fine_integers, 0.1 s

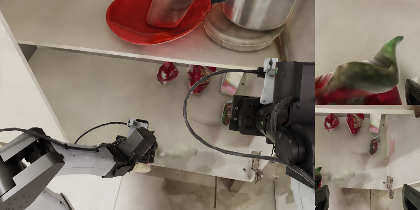R 239 -201 600, 72 5 -70, 6 -100 0, 81. L 294 82 243, 68 -1 -73, -2 -100 0, 85. Camera -93 -54 1031, 58 11 -81, 18 -98 0
23943,-20128,60010,-28706,-941,-12122,8130,29421,8215,24290,29199,-262,11512,8460

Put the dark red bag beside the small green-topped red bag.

23944,-20136,60021,-28706,-941,-12126,8188,34639,8285,26821,28685,-154,12357,4405
